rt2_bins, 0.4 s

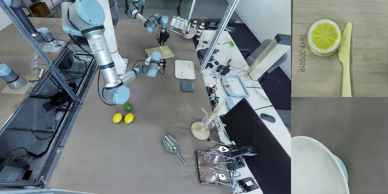R 448 -139 119, -1 50 -87, 2 -87 -50, 4. L 534 374 77, 1 1 -100, -92 -39 -1, 35. Camera 423 -1134 997, -4 58 -81, 100 7 1

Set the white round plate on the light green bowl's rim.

0 128 127 128 128 128 128 255 128 128 128 128 128 128 155
